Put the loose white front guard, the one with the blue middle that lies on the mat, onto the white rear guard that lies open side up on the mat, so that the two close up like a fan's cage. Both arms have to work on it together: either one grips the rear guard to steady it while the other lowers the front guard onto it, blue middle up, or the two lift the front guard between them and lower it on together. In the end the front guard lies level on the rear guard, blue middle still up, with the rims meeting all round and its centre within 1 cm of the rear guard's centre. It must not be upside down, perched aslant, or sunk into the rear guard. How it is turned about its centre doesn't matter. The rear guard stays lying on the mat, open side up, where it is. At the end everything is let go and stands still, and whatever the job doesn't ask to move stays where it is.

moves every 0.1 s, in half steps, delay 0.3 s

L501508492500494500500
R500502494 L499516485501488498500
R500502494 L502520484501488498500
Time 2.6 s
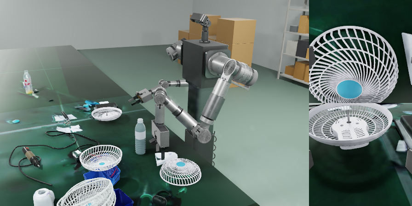C519 R451684793413537467465501594080e588658855 L507682593502600501469500595080e564659605

L502520484501488498500
R501500496 L502520484501486498500
R501500496 L500514489500490500500e512500485
L500514489502492501500e513500482
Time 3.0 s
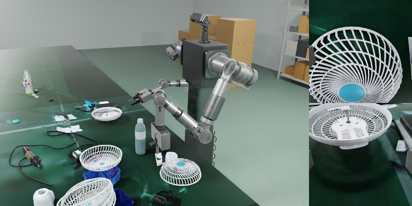C519 R451684793413538468465501594080e588658855 L508684590503600501462500593080e565659604

L503518482501490498500
L502518484501488498500
L501516487501488498500
L501516487501490498500
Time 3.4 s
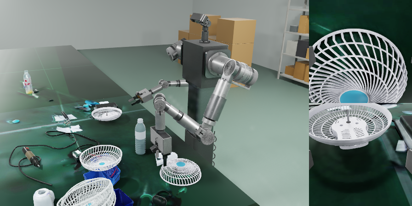C519 R451684793413538468465501594080e588658855 L508688586503600502455500589080e567659602

L498514489500492500500e509498486
L499510491500492500500e510498485
L502510490500494500500
L499510491500494500500
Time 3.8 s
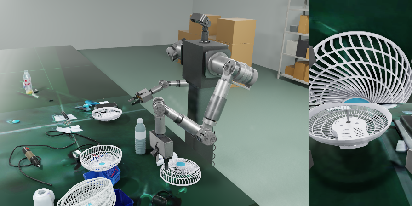C519 R451684793413538468465501594080e588658855 L509691583505600503448500585080e568660601

L498510493501494498500
L498508495501494498500
L498508495
L497506497500496500500
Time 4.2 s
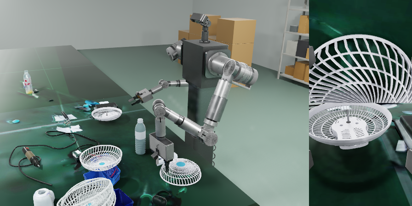C519 R451684793413538468465501594080e588658855 L510693581505600503444500583080e570660599

L499506497500494500500
L497506497e509498488
L496506499502498501500e509498486
L500504496500496500500
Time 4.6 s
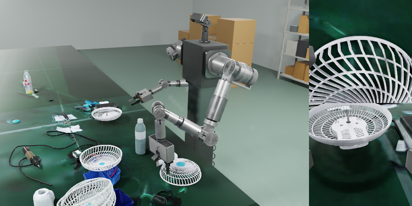C519 R451684793413538468465501594080e588658855 L510695579506600504441501581080e570660598

L499504497
L498506499
L496506499500498500500
L496504499
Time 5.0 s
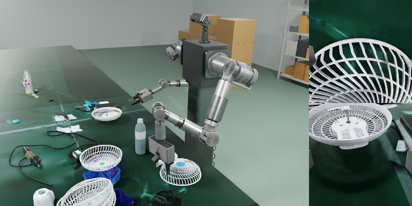C519 R451684793413538468465501594080e588658855 L510696578506600504439500579080e571659596

L496504499500498500500
L498504499
L498504499500496500500
L496504499
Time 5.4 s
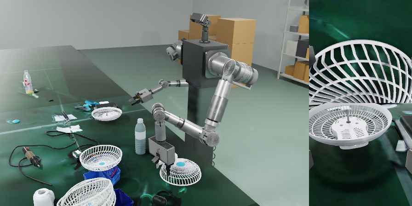C519 R451684793413538468465501594080e588658855 L510697577507600504438501578080e572659596

L496504500e506498489
L497504501500498500500e506498489
L500504496
L496502499
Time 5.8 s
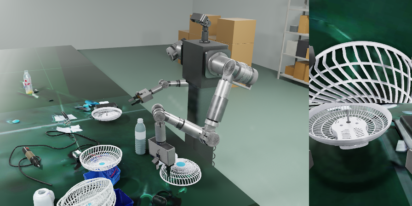C519 R451684793413538468465501594080e588658855 L511697577507600504436501577080e572659596

L497500503
L497500503
L495502502
L495502502
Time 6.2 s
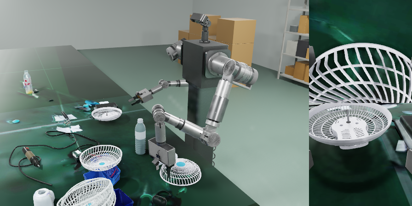C519 R451684793413538468465501594080e588658855 L511698576507600504436501577080e573659595

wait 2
L501512503501498503500
L506524502
L509528504
L509528504499498497500
L509528504
L507526505
L514518509
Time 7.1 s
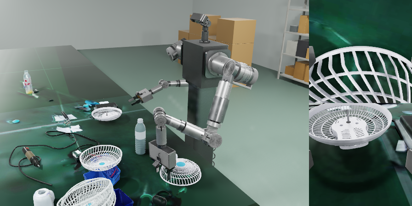C519 R451684793413538468465501594080e588658855 L511702576506600505435500576080e575661596

L518510515
L521504519
L521502519
L521502519
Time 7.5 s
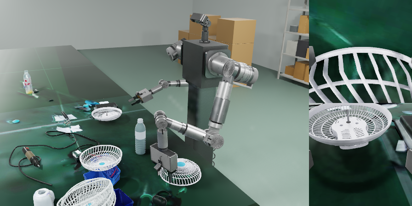C519 R451684793413538468465501594080e588658855 L514707578506600504434501575080e579663598

L522502521
L520502520
L520502520
L523502519
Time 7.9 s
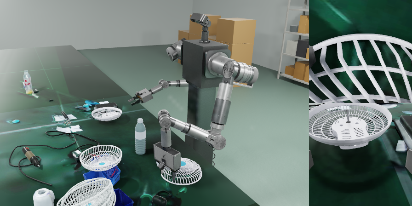C519 R451684793413538468465501594080e588658855 L518707582506600504434501575080e582666600

L521502519
L519502518
L521502519
L523502519
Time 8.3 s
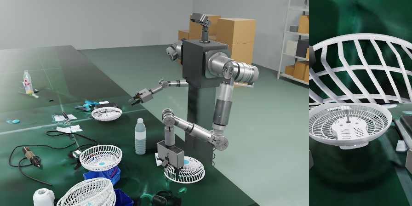C519 R451684793413538468465501594080e588658855 L522707585506600504434501575080e585668602

L522502521
L522502521
L522502521
L520502520
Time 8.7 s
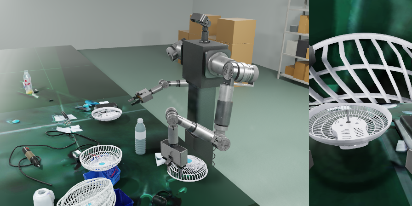C519 R451684793413538468465501594080e588658855 L526707589506600504434501575080e589670605

L519502518
L508490507
L498478499
L495474496
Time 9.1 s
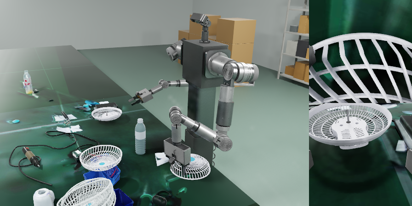C519 R451684793413538468465501594080e588658855 L531707593506600504434501575080e592672608

L491472495
L491472495
L491472495
L491472495
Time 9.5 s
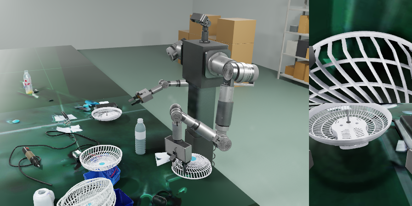C519 R451684793413538468465501594080e588658855 L532703594507600504435501576080e590671607

L491474495e486488480
L494484498e497492480
L498494495
hold
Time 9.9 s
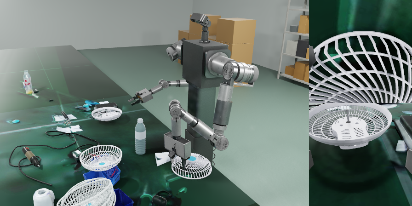C519 R451684793413538468465501594080e588658855 L530697593507600505434501575080e586670606

hold
hold
hold
L499500497501502503500e504500495
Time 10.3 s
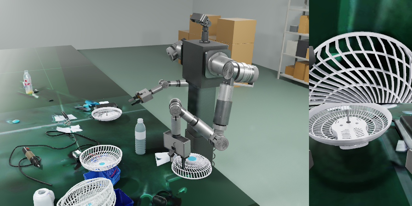C519 R451684793413538468465501594080e588658855 L530696592506600504434501575080e586668603

L493500491500512504500e511496483
L486502480499526508500e517488461
L480500473499538513500e528482442
L480500469499548513500e534472427
L483498466499554513500e541462415
L486496465499558513500e546450406
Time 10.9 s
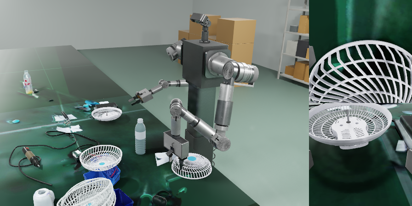C519 R451684793413538468465501594080e588658855 L527696590502600504446497584080e588666598

L492494469499562513500e550440403
L500490477501564513500e553430405
L510488480504562512500e554420407
L516486485507558511500e552412413
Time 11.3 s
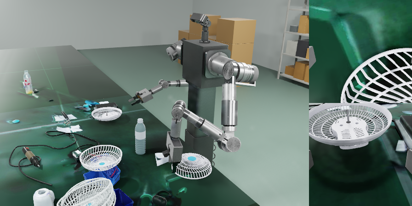C519 R451684793413538468465501594080e588658855 L522695586493599507488492599080e597658581

L522484487507554511500e549406420
L524482488505548510500e546404430
L526480488505540508500e540404440
L525478490505534508500e534410451
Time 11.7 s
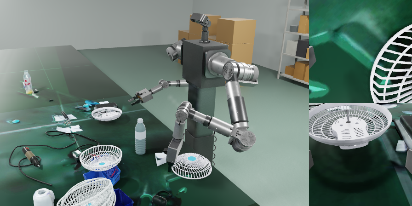C519 R451684793413538468465501594080e588658855 L523692585488598518536488592080e607642563

L523480491505528508500e529420462
L518482492504520506500e523432472
L514486492502512505500e516450480
L508490495501508503500e511470489
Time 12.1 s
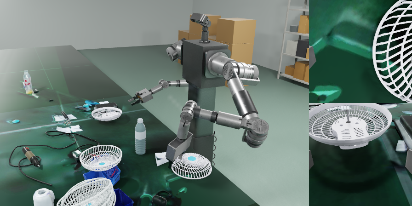C519 R451684793413538468465501594080e588658855 L527688585487595527564487576080e615624551

L506496496e501488496
hold
hold
hold
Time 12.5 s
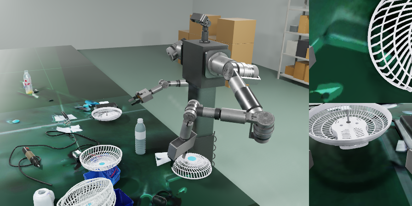C519 R451684793413538468465501594080e588658855 L530686584487594530570487570080e618614548

hold
L503502499e504498500
L514508497503502499500e511494500
L528514494505506498500e520488499
L541518488506508496500e527480497
L553522484506508496500e534474496
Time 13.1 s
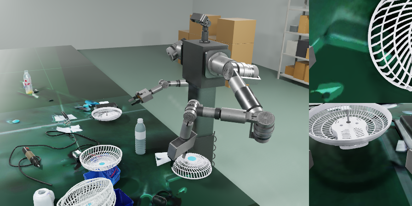C519 R451684793413538468465501594080e588658855 L531686584487594531571487569080e620613547

L560524482506510496500e537466497
L567524481507512494500e534458496
L568520479508512497500e532450495
L566516478509514499500e527444495
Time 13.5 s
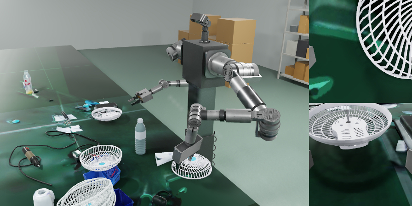C519 R451684793413538468465501594080e588658855 L539689582491593536576483563080e625609547

L563516475506516500500e519440494
L554512476504516501500e508438495
L546508481505518504500e496438494
L536506484504520506500e485440494
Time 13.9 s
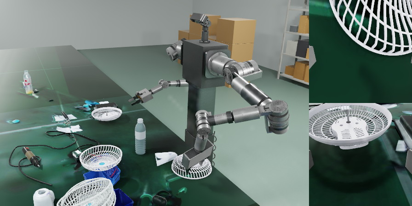C519 R451684793413538468465501594080e588658855 L551693579495590544582479553080e630599546

L526506488504520506500e474444495
L512506492503520508500e464450495
L500508496503520510500e459460495
L500516504501522509500e452468497
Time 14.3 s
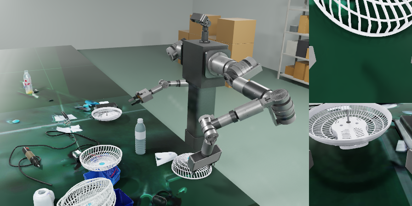C519 R451684793413538468465501594080e588658855 L558693576496588548590483539080e629587545

L493516512501522509500e450474496
L486514514503520510500e451482499
L483516517503518510500e453490499
L487518518503514508500e460494500
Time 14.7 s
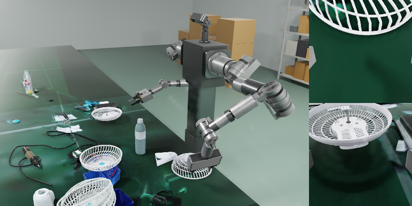C519 R451684793413538468465501594080e588658855 L557695576496586551597491524080e620579544

L489516517502512507500e466498500
L491512514500508504500e474498501
L495506509e485500501
Le494500500
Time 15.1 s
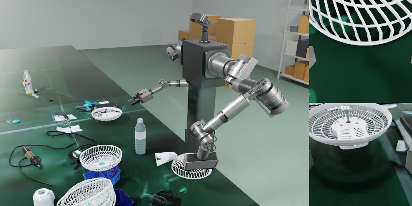C519 R451684793413538468465501594080e588658855 L553698579495584553599498511080e611577544

hold
hold
hold
hold
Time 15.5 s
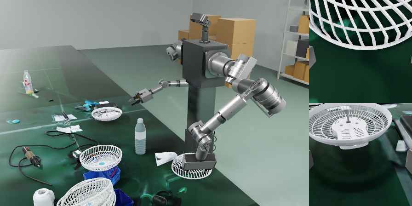C519 R451684793413538468465501594080e588658855 L552699581495584554600500509080e609577544

Le522522500
Le542542501
L503502503e548554503
L504502501e549558506
L515508499e552566509
L529516496500498494500e555572512
L538516491499498491500e558580516
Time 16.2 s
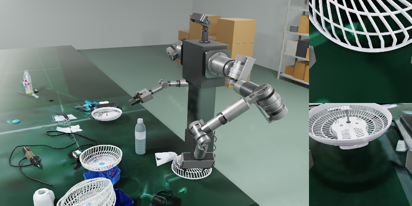C519 R451684793413538468465501594080e588658855 L548697582493584554600504507080e615584544

L535514492499498491500e565596520
L522506493e571616527
L513502494e575636533
L511502498e577654540
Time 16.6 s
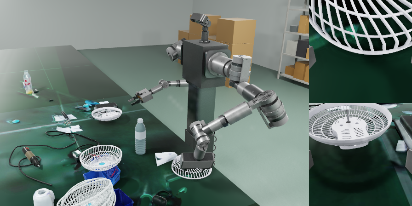C519 R451684793413538468465501594080e588658855 L550699582494584554600502507080e618590545

L511502500e574648541
L515502499503494499500e571634538
L519502496505490498500e568618536
L522502493505488498500e564602533
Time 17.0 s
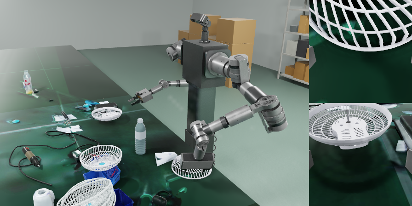C519 R451684793413538468465501594080e588658855 L550699581496585553600502505080e621596546

L524504492505488498500e560584529
L521502489505486498500e551566524
L523504490503488497500
L521504491503490497500
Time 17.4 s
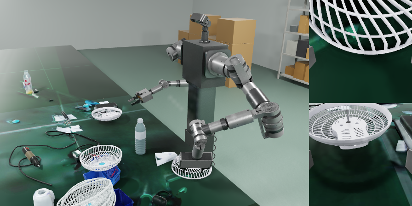C519 R451684793413538468465501594080e588658855 L549699582497585553600502502080e624604548

L515500489501494498500e522520509
L511498487e520520510
L512498492501494498500
L511498487501494498500
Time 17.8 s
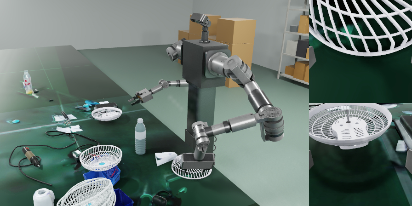C519 R451684793413538468465501594080e588658855 L551700582496584554600501505080e627609550

L511498487501494498500
L505496491
L500496494
L500496496
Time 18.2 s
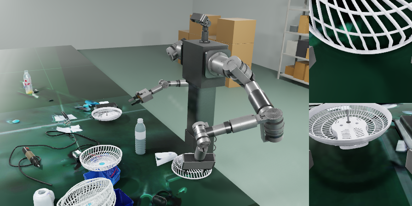C519 R451684793413538468465501594080e588658855 L552700582496584554600501506080e628611550

hold
hold
hold
hold
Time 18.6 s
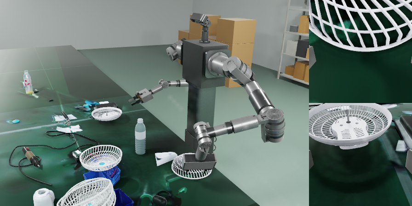C519 R451684793413538468465501594080e588658855 L552699581495584554600501508080e630612551

R500504489498500499500e498504495
R505516459493496495500e491514484
R512530419489490489500e482524468
R518540374484486485500e472536451
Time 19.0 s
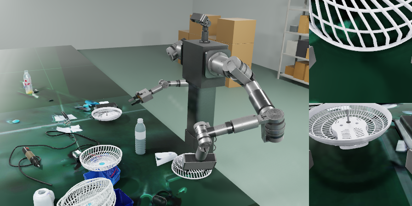C519 R451685793413538467466502594080e588659854 L552699581495584554600501508080e630612551

R526540330479480483500e462544436
R541532291477474483500e452548424
R560520257477466483500e441548413
R581500229478458485500e430546403
